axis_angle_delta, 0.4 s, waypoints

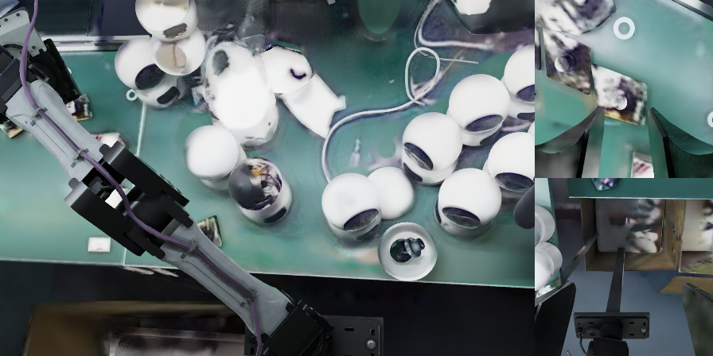R 279 -391 311, 49 -1 -87, -2 -100 0, 87. L 391 773 65, 51 25 -82, 41 -91 -3, 36. Camera -2 215 1060, 23 19 -95, 4 -98 -18

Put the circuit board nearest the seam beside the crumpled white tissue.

right position: 0.0 0.0 0.0
left position: -0.3 0.5 -4.2; rotation: -0.71 0.66 0.25 3.2; gripper: 3.6
